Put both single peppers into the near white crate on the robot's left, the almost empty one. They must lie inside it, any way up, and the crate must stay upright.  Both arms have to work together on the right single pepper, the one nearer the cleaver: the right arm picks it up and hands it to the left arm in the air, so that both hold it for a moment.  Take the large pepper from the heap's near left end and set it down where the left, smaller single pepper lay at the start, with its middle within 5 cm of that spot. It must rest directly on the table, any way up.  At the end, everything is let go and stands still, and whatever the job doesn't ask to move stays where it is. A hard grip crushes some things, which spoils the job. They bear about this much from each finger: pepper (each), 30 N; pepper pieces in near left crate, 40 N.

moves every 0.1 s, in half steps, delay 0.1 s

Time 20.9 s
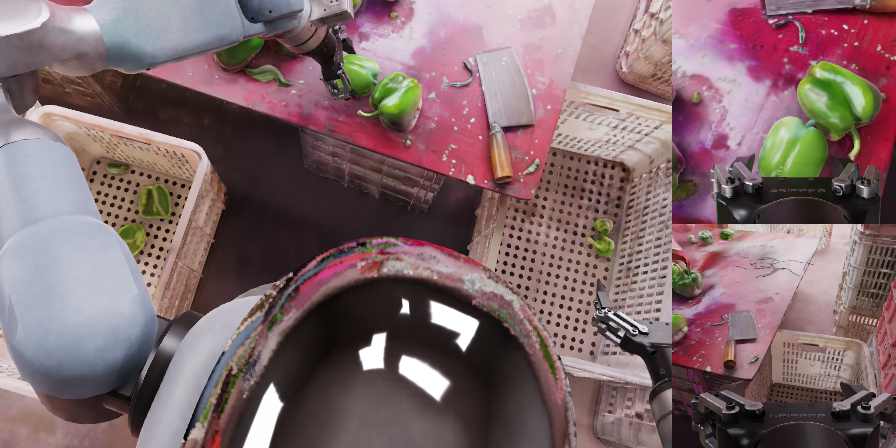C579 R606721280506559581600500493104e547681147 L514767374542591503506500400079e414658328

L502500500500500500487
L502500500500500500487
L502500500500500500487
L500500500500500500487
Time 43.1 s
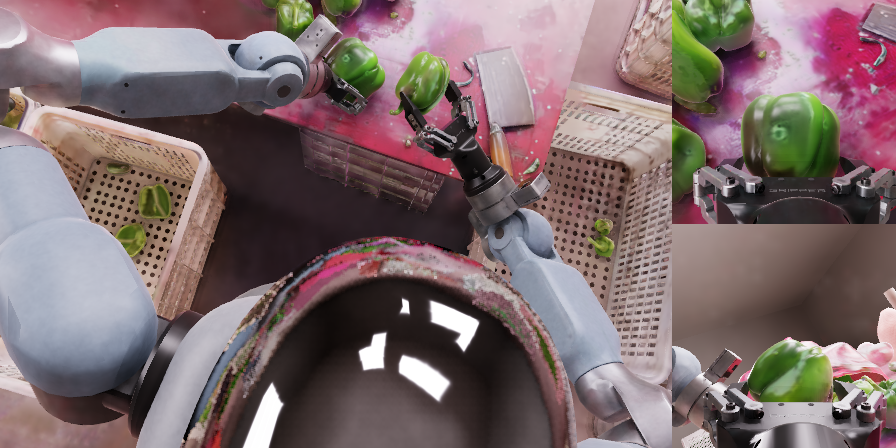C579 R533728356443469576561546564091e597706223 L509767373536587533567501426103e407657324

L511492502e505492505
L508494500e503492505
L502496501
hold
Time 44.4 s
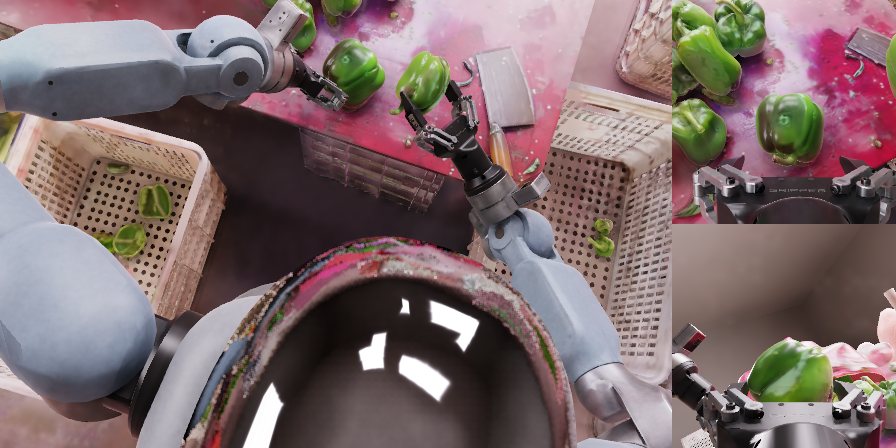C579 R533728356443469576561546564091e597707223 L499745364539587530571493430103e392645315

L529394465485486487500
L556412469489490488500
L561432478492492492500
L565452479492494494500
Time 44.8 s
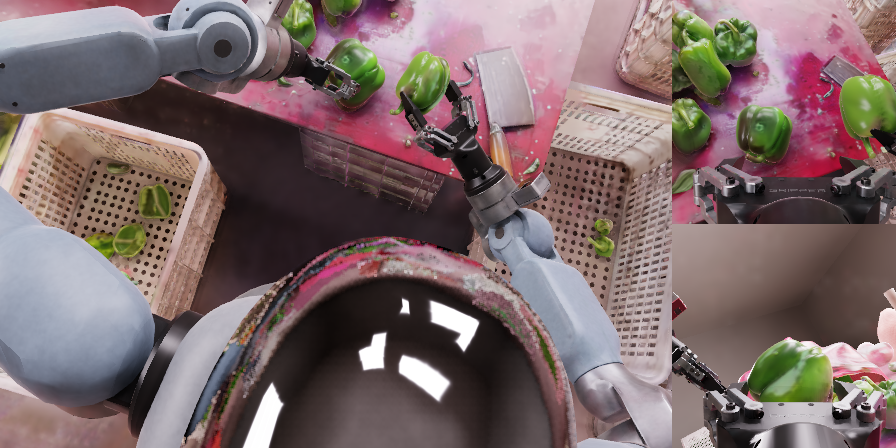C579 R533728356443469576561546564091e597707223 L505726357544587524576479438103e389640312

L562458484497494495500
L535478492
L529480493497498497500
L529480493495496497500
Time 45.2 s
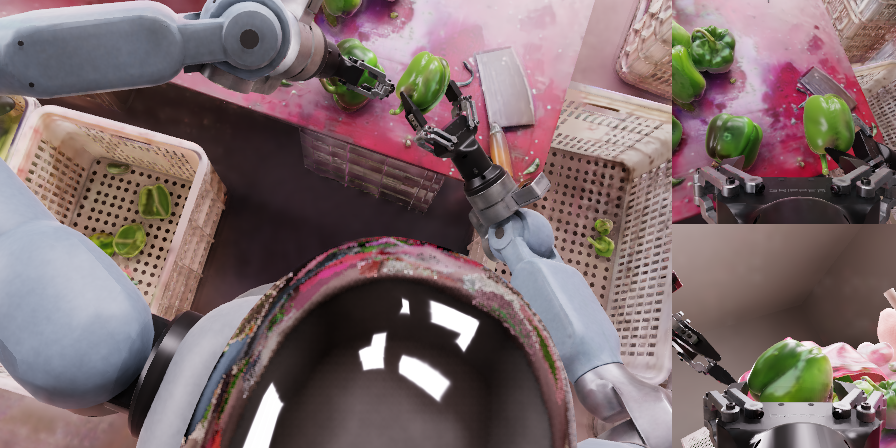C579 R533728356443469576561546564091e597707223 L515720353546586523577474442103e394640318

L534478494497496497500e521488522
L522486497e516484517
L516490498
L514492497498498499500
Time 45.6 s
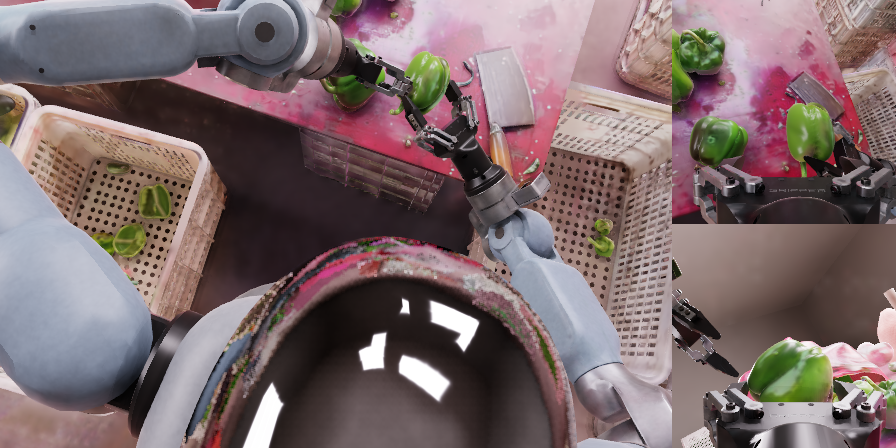C579 R533728356443469576561546564091e597707223 L521716352547586522578472444103e398639321

L514492497
L510494500
L511494502
L508494500500498500500
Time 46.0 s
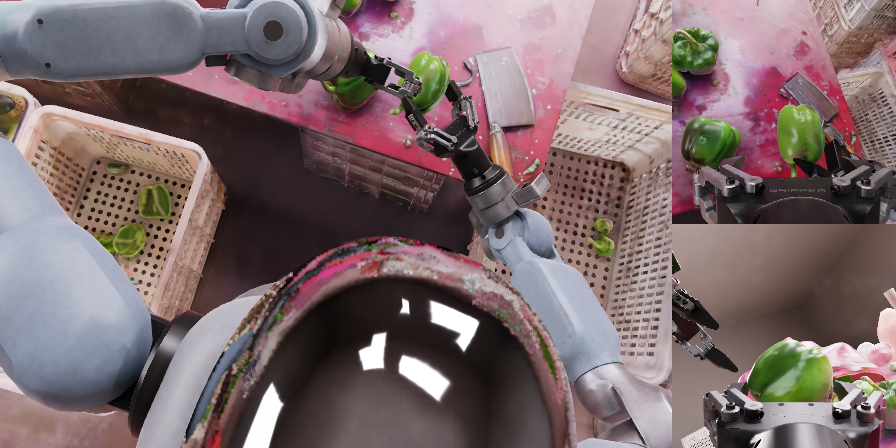C579 R533728356443469576561546564091e597707223 L524715350548585521578470445103e400638323

L509492502
L510492500498498499500
L506494501e505486505
L501498506e503486503
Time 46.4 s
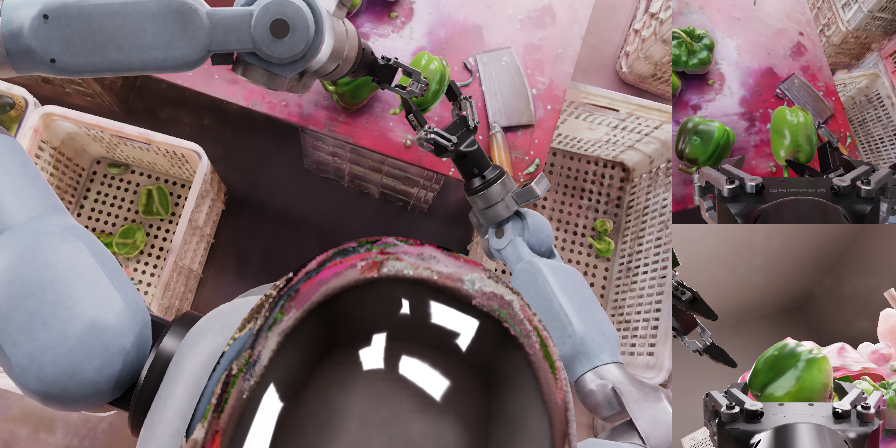C579 R533728356443469576561546564091e597707223 L526713350548585520578469446103e401638324

L497502505
hold
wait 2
L510516506500500500494
L520532508500500500494
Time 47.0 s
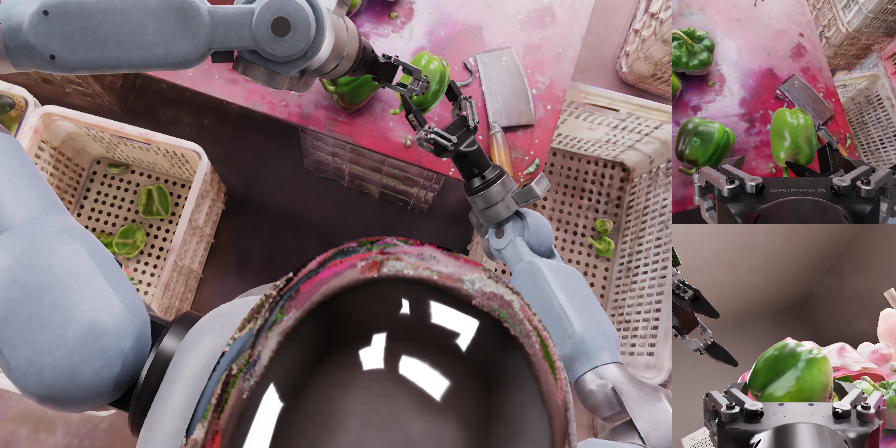C579 R533728356443469576561546564091e597707223 L526714350548585521578469446102e402637325

L526546504500500500489
L528550506500500502489
L524548505499500502491
L520540506
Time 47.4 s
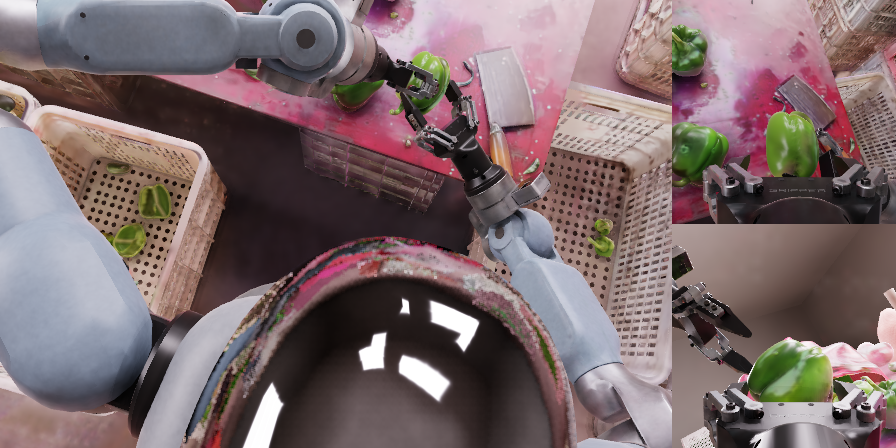C579 R533728356443469576561546564091e597707223 L532721352548585521578469445090e407640328

L514534507
L507520503
L505516503
L509518504
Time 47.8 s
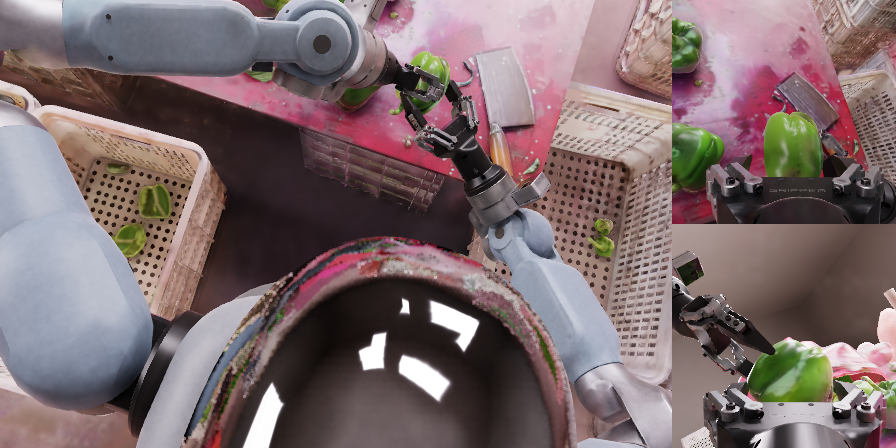C579 R533728356443469576561546564091e597707223 L534727353548585521578469446088e411643330

L509520502
L504516501
L504512501
L506512501
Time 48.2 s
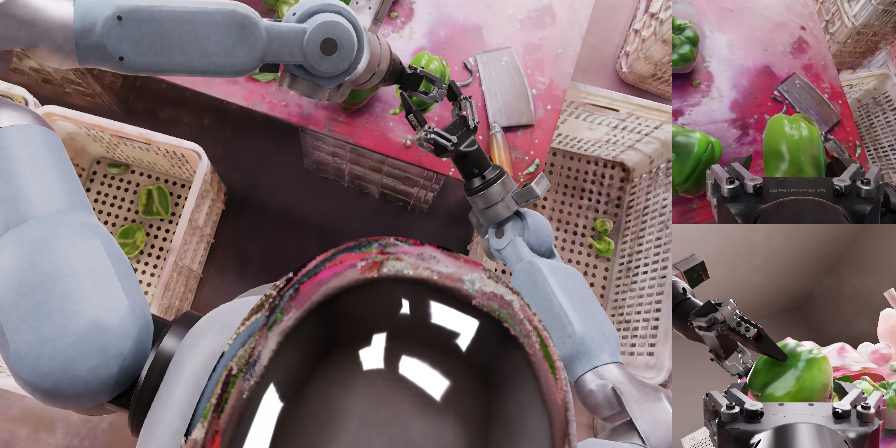C579 R533728356443469576561546564091e597707223 L536730354548585521578469446088e413644331

L506512501
L504514501
L502510500500500500494
L500506498500500500494
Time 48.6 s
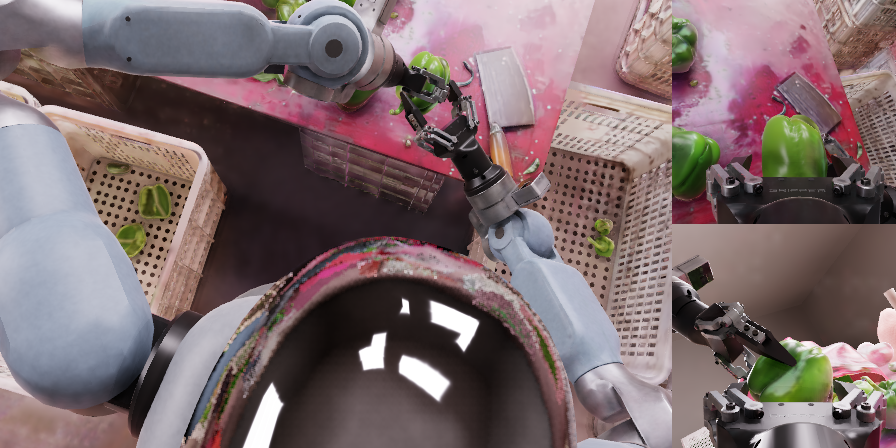C579 R533728356443469576561546564091e597707223 L537731355548585521578469446087e414645332

L500502498500500500489
L500502498498500500489
L500502498498500500489
L500502500500500500489
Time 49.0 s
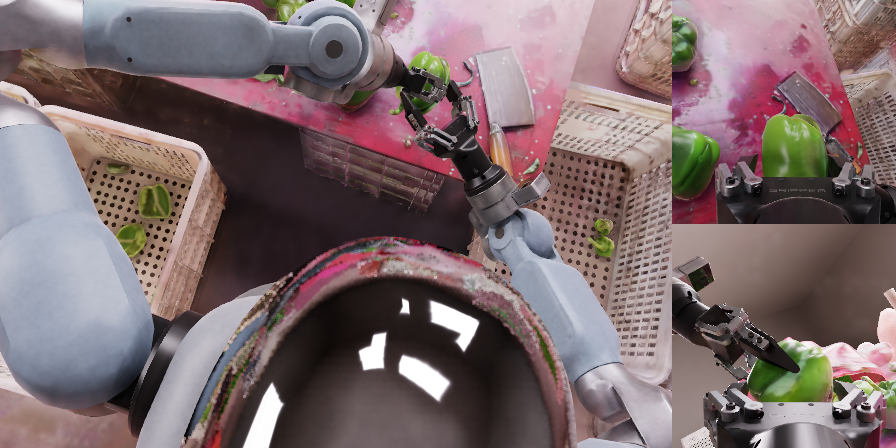C579 R533728356443469576561546564091e597707223 L537732354548585521578469446074e414645332

L500500498500500500489
L498500500500500500489
L498502500500500500489
L498502500500500500494
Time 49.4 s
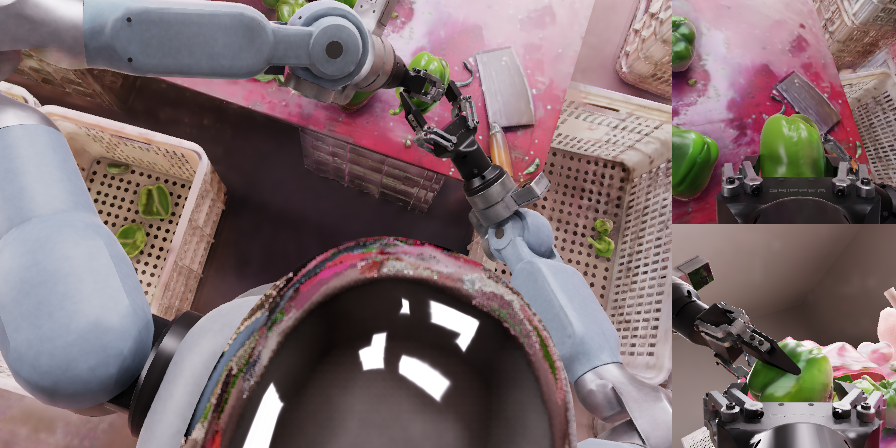C579 R533728356443469576561546564091e597707223 L537732354548585521578469446067e414645332

L498500500500500500494
L499500502500500500494
L499500502500500500504
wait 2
R500500500500500500514
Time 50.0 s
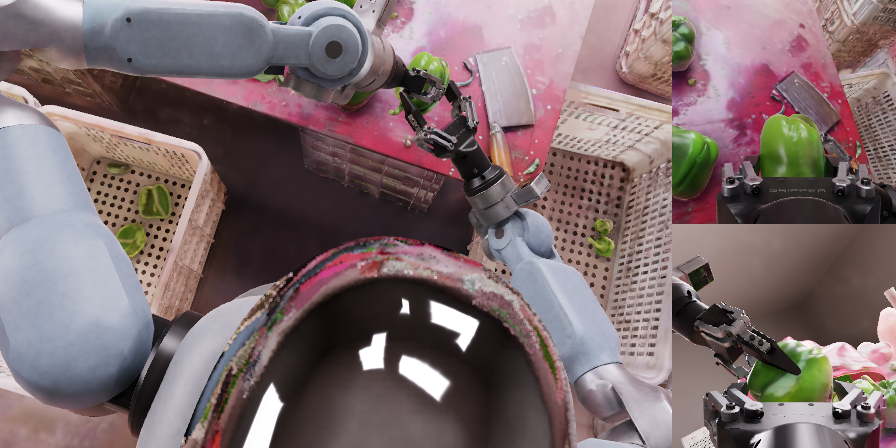C579 R533728356443469576561546564091e597707223 L537732354548585521578469446067e414645332

R500500500500500500513
R500500500500500500510
L503498497
L503498497
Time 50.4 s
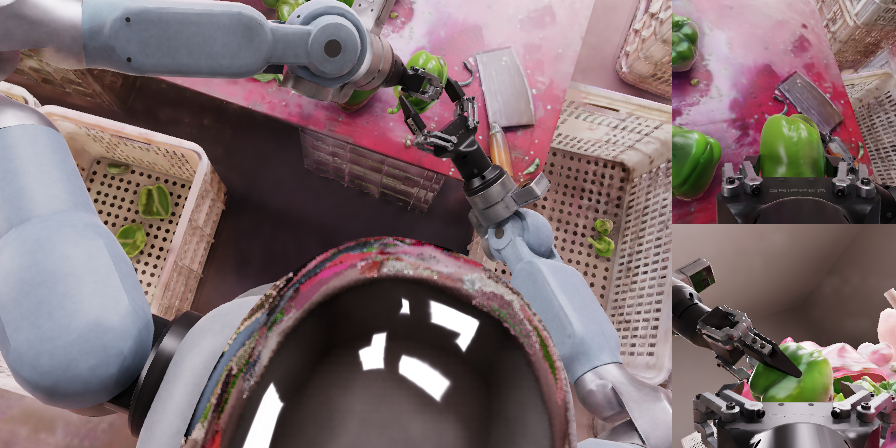C579 R533728356443469576561546564102e597707223 L536732355548585521578469446067e414645332

L503498497
L503500497
R511508485
R524514470
R533522457
R535522455
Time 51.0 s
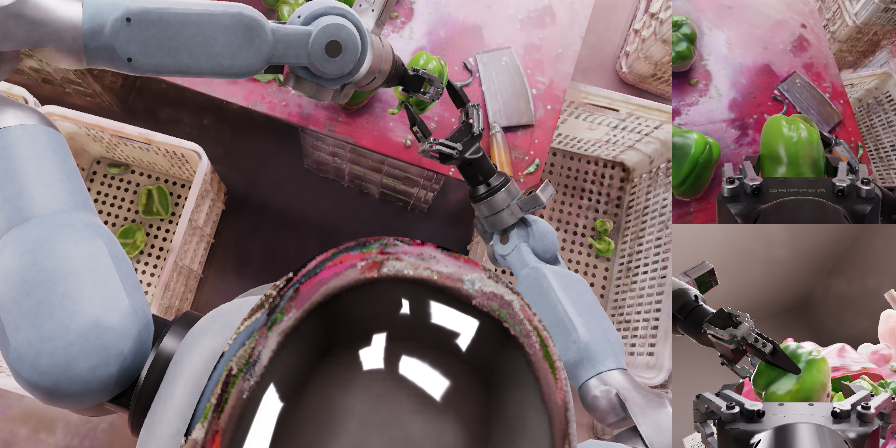C579 R537729352443469576561546565102e598706219 L537732355548585521578469446067e413645331

R532520454e496502456 L477506489496492501500
R535520455e490504455 L452512480492484502500
R535522455 L434518474489480505500
R535524455 L436518472488480503500
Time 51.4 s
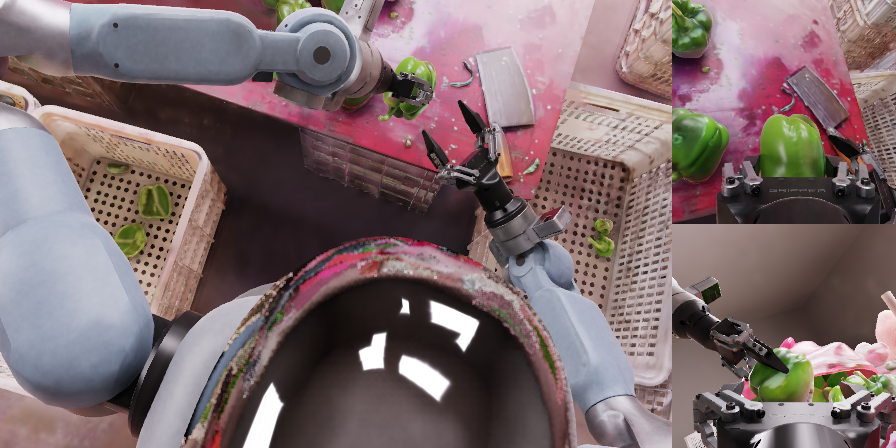C579 R543732344443468576561546565102e598706212 L531733352546586521582468453067e410645329

R534524459 L436518472490480502500
R530522462 L432520471489480505500
R518514479e487504478 L433520468488482503500e454508461
R508510492e480510486 L434518472490480502500e453508457
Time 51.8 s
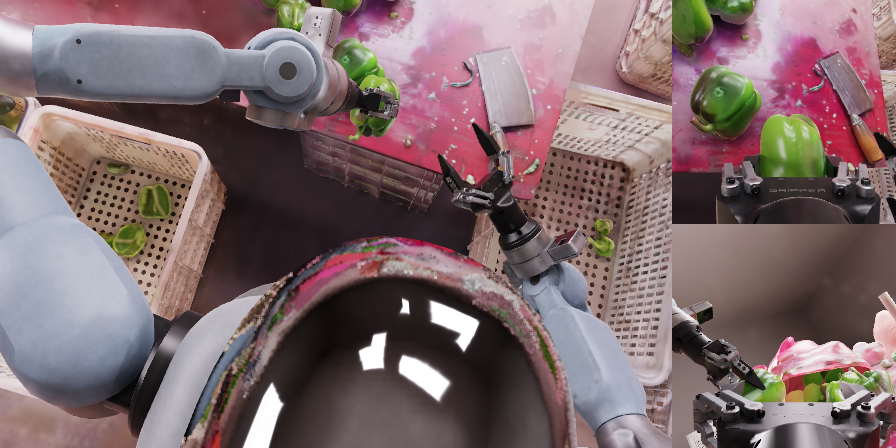C579 R548735336443468576561545565102e600704207 L517737346541589521589467468067e401645323

R502504500 L434518472490480502500
R501504498 L438516471488480503500
R500504498 L436516472488480503500
R500506498 L434518470488480503500
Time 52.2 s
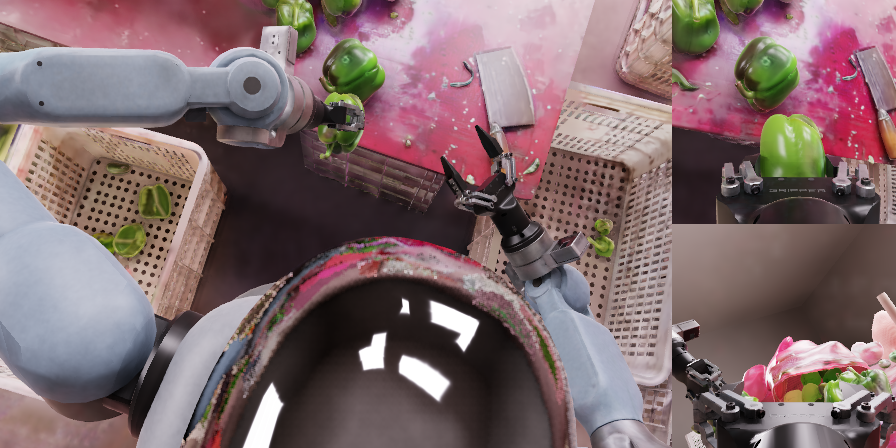C579 R549735336443468576561546565102e597705206 L504740341537591520593466484067e392645315

R500504498 L434520470488480503500
Re487506495 L434520472488480503500
Re484508493 L434518470488480503500
L434518470491480504500
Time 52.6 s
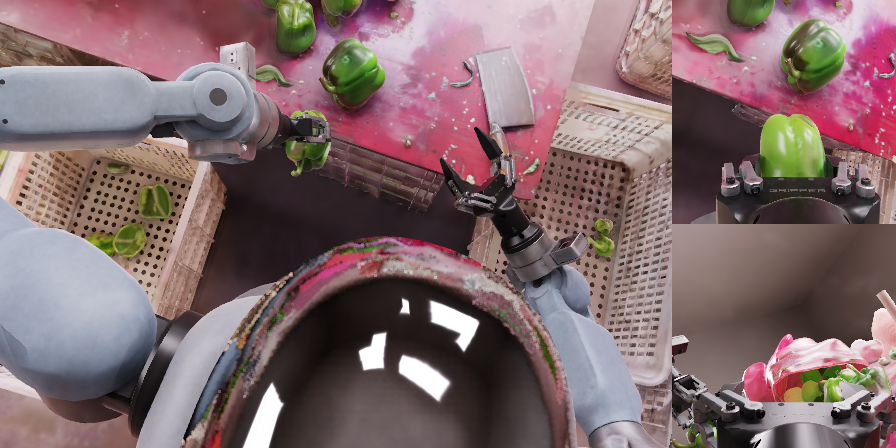C579 R549736335443469576561546564102e597706205 L489745334532593517594467503067e384641306

L436518470491480504500
L436518470488480503500
L434518470488478503500
L432520473488478503500
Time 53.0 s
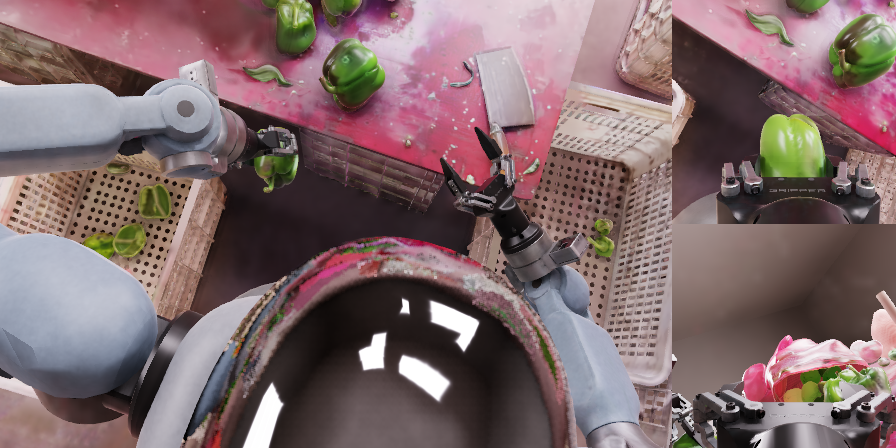C579 R549736335443469576561546564102e596706205 L478748329528595515594470517067e379638298

L434520470488480503500
L432518473489480505500
Re487506495 L434518470488480503500
Re485508495 L434518470488478503500
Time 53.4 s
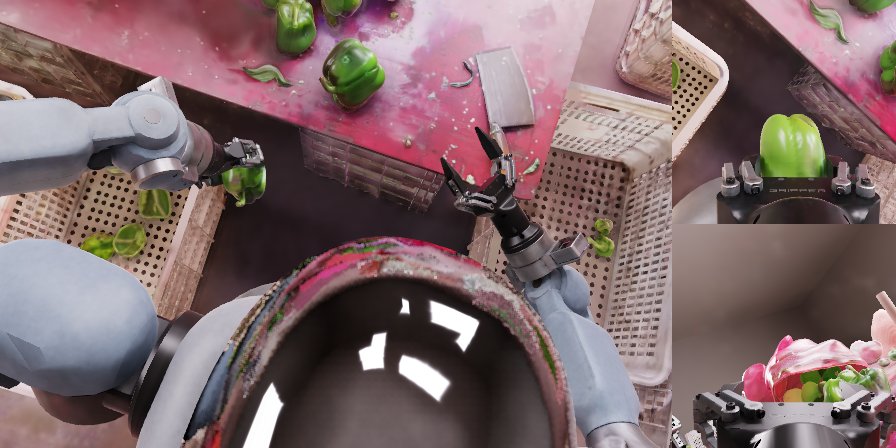C579 R549736335443469576561546564102e595706205 L465751323524596512591473533067e374633289

L430520471489478505500
L433520475491480504500
L430520473488480503500
L430518471488478503500
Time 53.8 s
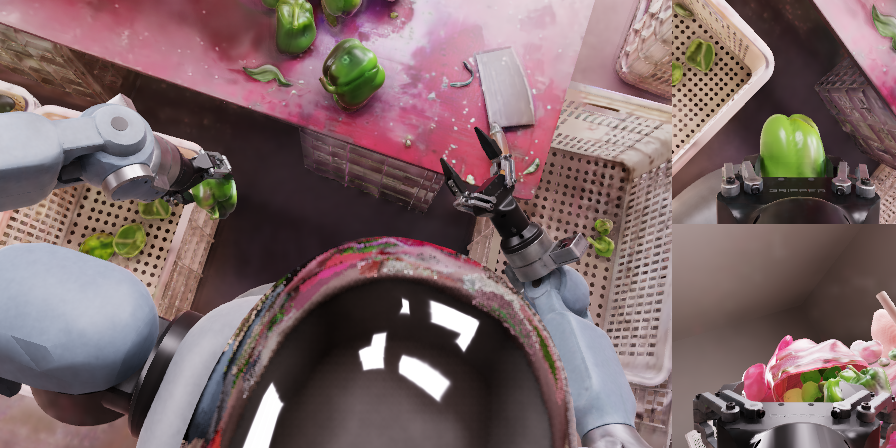C579 R549736335443469576561546564102e594707204 L453754317521597508585478547067e371628281

L428518473489478505500e497464476
L430520471489478505500e498466482
L428520473489480505500
L428520473489480505500
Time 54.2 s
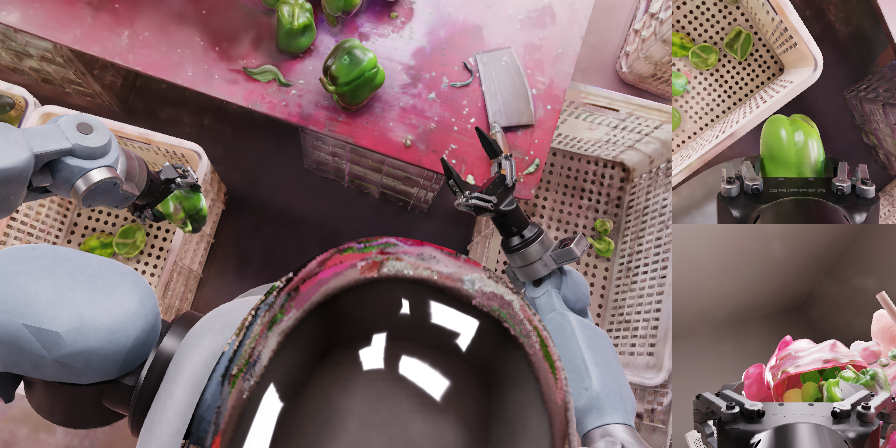C579 R549736336443469576561546564102e594707204 L440758311519598503577483561067e370622276

L430524473489478505500
L432526471489476505500
L434532472486476503500
Re489506498 L434536474486476503500
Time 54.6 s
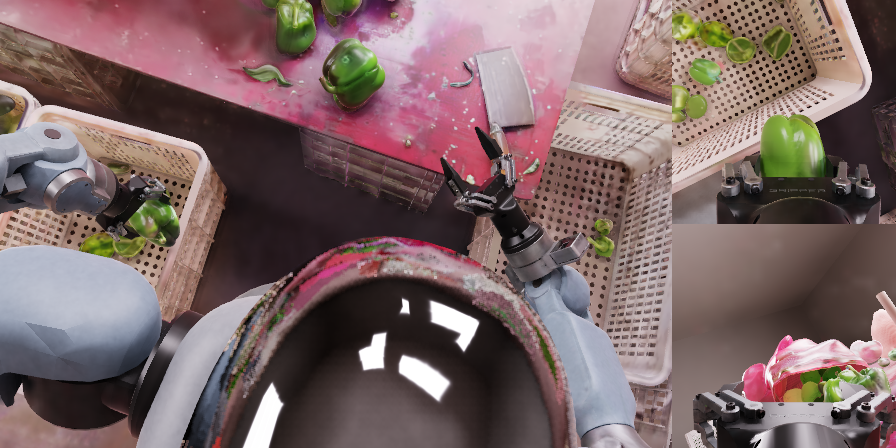C579 R549736335443469576561546564102e593707204 L426764304517598496565492575067e370621271

Re489506496 L438544481489474505500
L449548485489474505500
L461552491494484501500
L466556495498492499500e499532504
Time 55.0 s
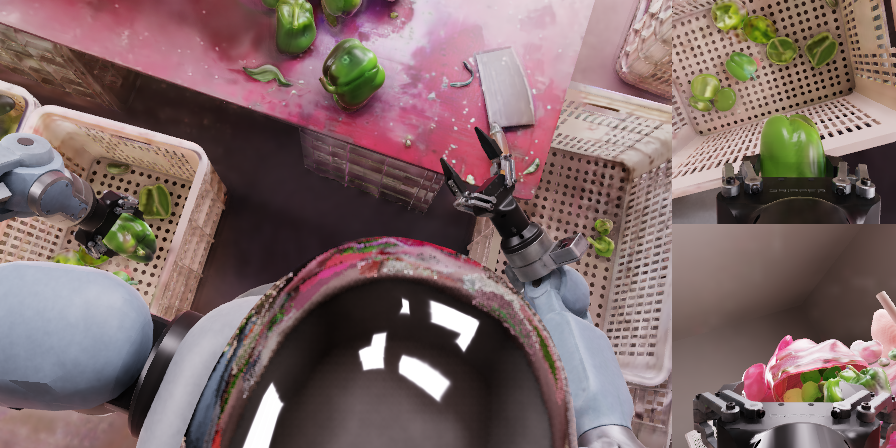C579 R549736335443469576561546564102e593708204 L415773301515598492553499585067e368628265

L466564487e502526526
L471568490
L478568493
L482570494
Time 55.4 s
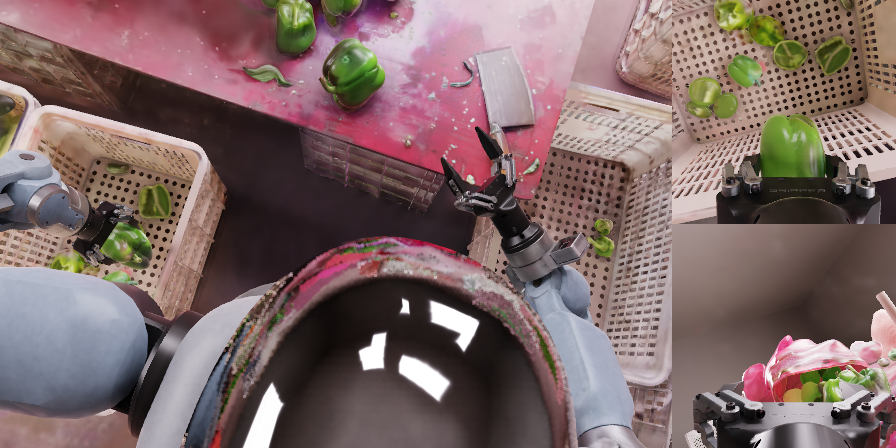C579 R549736336443469576561546564102e592708204 L411785298516598491552500586067e369634269

L490570502
L493570504e504598437
L501572504e510616409
L506572507
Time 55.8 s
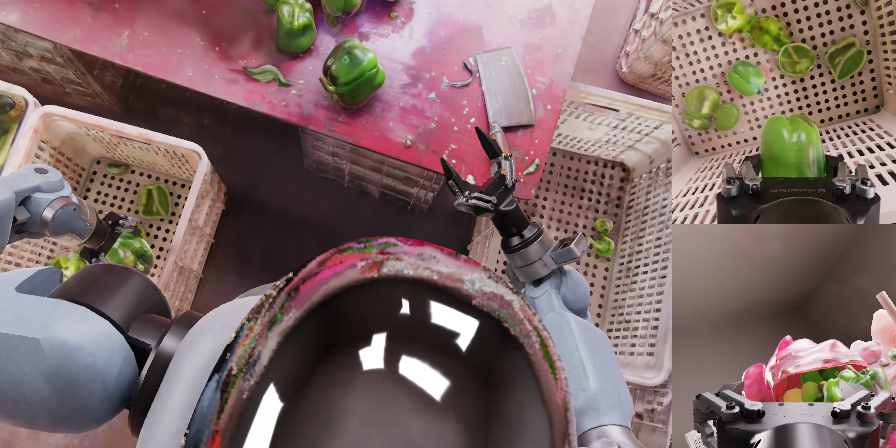C579 R549736335443469576561546564102e592708204 L408799297515598490553501585067e370649266

L502570510
L501572504e536598444
L500572500e546602440
L503572503
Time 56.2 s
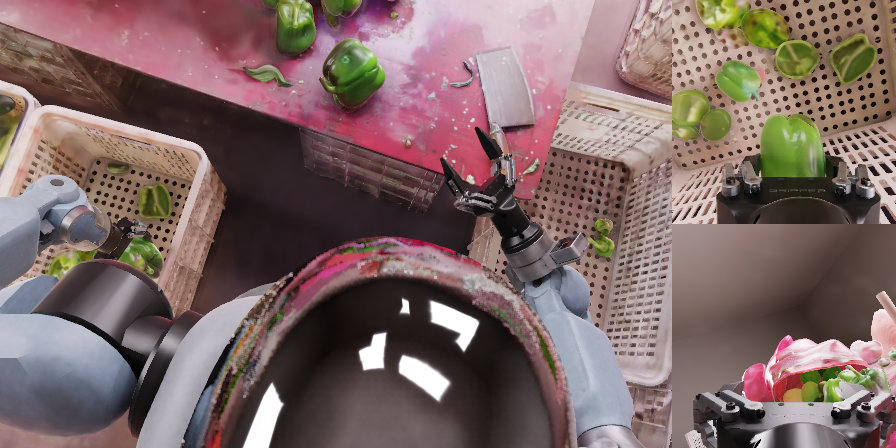C579 R549736335443469576561546564102e592708204 L409814297515598490553501585067e376668255

L496570509
L499572502e556580475
L499574496e565584469
L502572500
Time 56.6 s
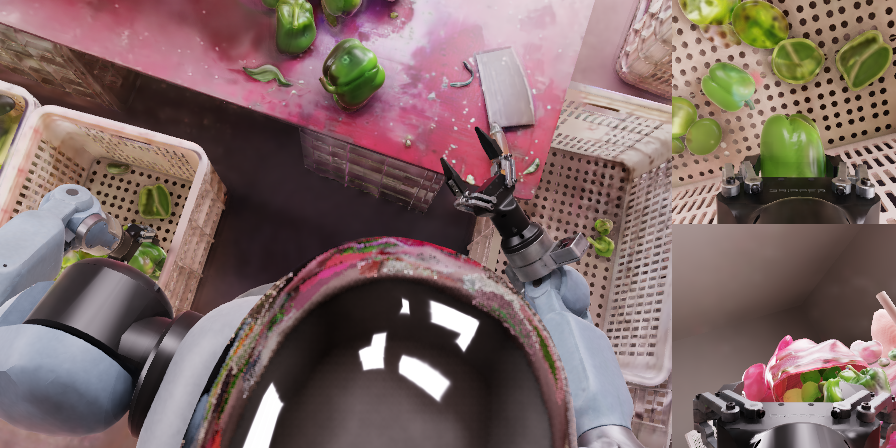C579 R549736335443469576561546564102e592708203 L409828298515598490553500585067e386684250

L495564505
Re491504498 L498554500e555554498
Re489504498 L501546496e557552489
L504526499
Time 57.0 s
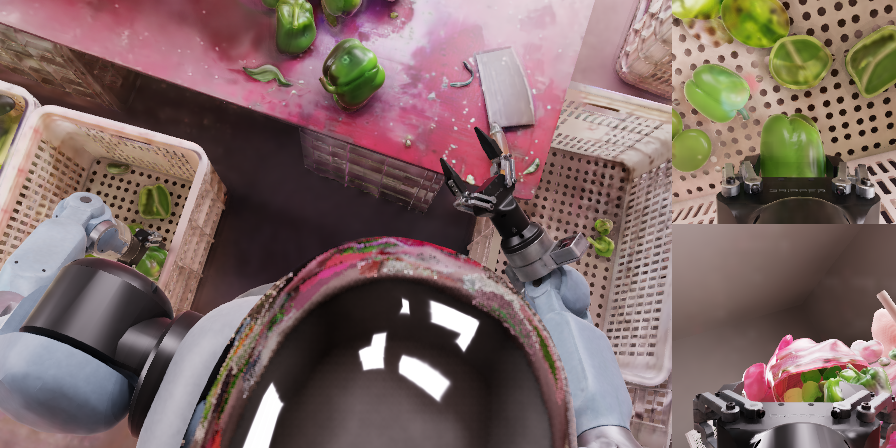C579 R549736335443469576561546564102e592708203 L409840298515598490553500585067e396696249

L499520504
L500522502e531524499
L505524495e536526496
L505520497
